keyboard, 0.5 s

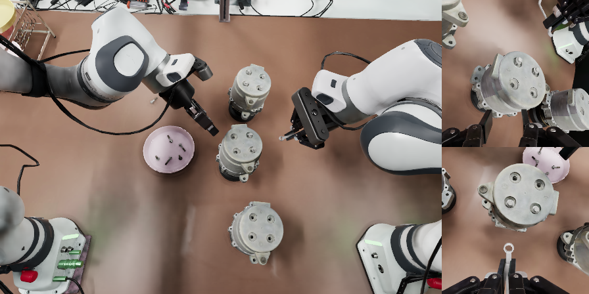R 204 608 279, -37 93 3, -32 -15 94, 7. L -16 612 303, 59 73 -34, 33 -61 -73, 41. Camera 838, 2 93 37, 100 -2 0

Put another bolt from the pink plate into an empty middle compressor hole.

R> x7 L> a44 f46 w15 k13 q31 j21
